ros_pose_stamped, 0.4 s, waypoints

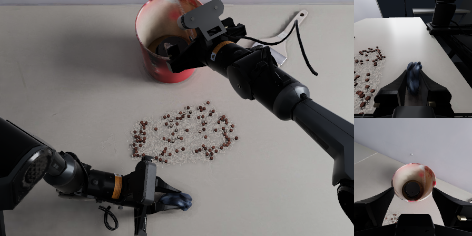R 454 -30 203, 70 42 -57, 51 -86 0, 93. L 164 4 26, -5 -87 -48, -100 5 0, 25. Camera -2 -8 850, 40 1 -92, 0 -100 -1
right_pose: {position: {x: 0.4542, y: -0.0305, z: 0.2030}, orientation: {x: -0.855, y: -0.236, z: -0.445, w: 0.122}}
right_gripper: {position: 0.0934}
left_pose: {position: {x: 0.1643, y: 0.0035, z: 0.0262}, orientation: {x: 0.592, y: -0.625, z: 0.350, w: 0.369}}
left_gripper: {position: 0.0251}

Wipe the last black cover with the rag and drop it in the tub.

right_pose: {position: {x: 0.4237, y: -0.0483, z: 0.2172}, orientation: {x: -0.850, y: -0.234, z: -0.455, w: 0.125}}
right_gripper: {position: 0.0940}
left_pose: {position: {x: 0.1650, y: 0.0024, z: 0.0244}, orientation: {x: 0.590, y: -0.625, z: 0.353, w: 0.371}}
left_gripper: {position: 0.0643}
